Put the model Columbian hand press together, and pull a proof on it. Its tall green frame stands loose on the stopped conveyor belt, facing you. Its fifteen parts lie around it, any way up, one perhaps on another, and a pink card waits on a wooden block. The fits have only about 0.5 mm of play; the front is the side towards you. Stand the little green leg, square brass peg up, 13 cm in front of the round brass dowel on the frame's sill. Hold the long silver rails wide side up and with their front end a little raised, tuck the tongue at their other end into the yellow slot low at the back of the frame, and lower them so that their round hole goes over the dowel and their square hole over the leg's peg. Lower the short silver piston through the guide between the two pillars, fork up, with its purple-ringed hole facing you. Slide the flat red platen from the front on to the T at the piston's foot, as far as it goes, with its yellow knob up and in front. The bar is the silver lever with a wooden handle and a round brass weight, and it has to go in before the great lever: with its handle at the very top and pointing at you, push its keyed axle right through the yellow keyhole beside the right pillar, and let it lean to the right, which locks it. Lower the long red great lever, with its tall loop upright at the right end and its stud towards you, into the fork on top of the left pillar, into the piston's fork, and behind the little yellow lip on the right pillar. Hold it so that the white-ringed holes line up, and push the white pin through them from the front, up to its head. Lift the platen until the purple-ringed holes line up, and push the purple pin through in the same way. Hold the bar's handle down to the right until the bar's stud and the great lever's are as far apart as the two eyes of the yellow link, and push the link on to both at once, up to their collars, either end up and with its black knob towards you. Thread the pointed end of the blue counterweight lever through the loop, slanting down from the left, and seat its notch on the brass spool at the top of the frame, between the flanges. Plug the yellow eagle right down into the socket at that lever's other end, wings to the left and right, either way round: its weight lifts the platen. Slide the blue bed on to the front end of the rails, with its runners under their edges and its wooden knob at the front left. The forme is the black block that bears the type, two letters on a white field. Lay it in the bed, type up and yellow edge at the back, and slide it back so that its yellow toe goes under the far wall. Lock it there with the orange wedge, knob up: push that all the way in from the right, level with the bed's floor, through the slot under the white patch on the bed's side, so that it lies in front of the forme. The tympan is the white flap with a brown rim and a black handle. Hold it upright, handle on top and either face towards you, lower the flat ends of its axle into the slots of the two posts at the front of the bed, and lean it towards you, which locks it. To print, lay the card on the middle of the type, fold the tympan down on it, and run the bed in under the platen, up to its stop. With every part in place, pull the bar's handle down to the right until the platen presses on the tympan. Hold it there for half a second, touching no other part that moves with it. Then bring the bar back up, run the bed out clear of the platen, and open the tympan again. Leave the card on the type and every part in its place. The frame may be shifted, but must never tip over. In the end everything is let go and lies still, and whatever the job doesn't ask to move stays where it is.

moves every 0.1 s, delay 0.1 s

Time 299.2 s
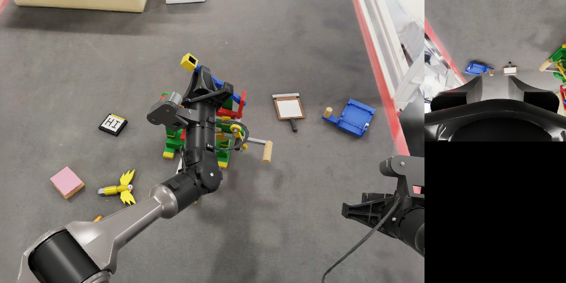C556 R573645313501579561400499504034 L495629377499482598437576514014

L489506502499500496490
L488507502499499497490
L487509502498499497490
L487511502498498497490
L486512503498497497490
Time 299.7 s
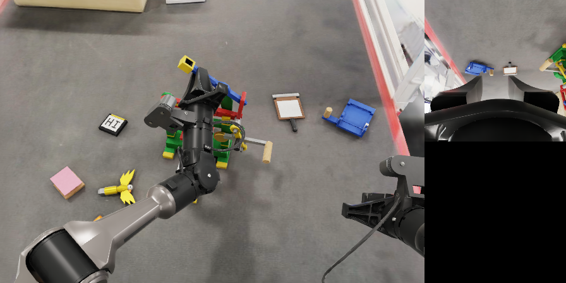C556 R573645313501579561400499504034 L494630377500482598444582515014

L488513503497498497490
L490515503496498497490
L491517503496498496490
L493519503495499496490
L493518503496499497490
